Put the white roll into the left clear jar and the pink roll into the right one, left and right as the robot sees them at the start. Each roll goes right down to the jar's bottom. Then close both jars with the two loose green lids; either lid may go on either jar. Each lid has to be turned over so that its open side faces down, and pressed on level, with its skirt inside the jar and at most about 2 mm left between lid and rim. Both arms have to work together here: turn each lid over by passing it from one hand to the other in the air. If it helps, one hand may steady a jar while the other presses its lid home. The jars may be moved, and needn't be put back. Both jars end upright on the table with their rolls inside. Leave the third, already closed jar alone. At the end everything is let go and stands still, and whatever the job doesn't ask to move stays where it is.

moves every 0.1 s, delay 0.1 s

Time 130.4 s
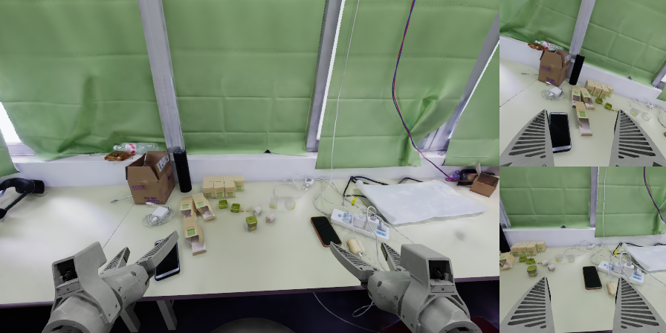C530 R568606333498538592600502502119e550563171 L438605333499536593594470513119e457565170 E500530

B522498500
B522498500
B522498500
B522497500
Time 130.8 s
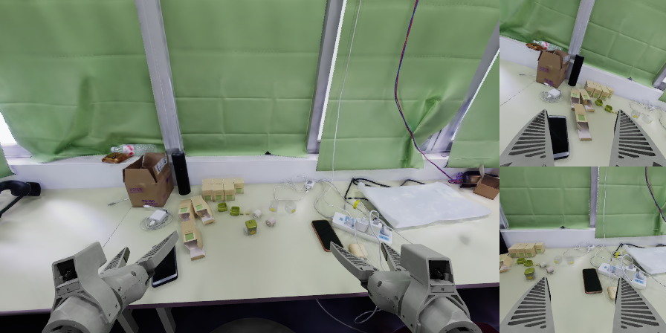C530 R570607336497538592600502503119e553564174 L440605335498536593594470514119e460565172 E500530

B522497500
B522497500
B522497500
B522497500
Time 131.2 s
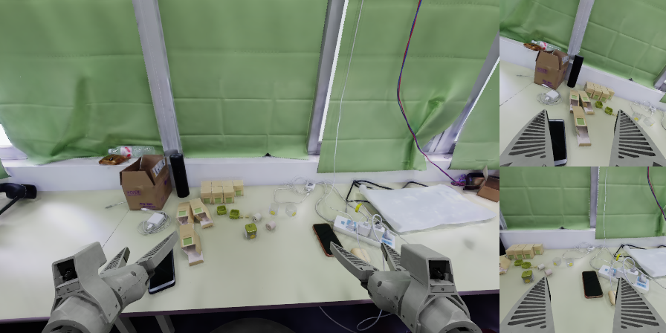C530 R569608338499538592600502501119e549565176 L438606339500536593594470512119e455566176 E500530

B522498500
B522498500
B522498500
B522497500
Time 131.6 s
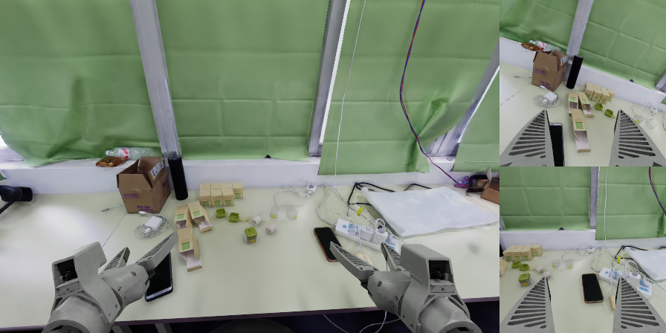C531 R570608338498538592600502502119e552564176 L440606338498536593594470513119e459566175 E500530

B522497500
B522497500
B522497500
B522497500
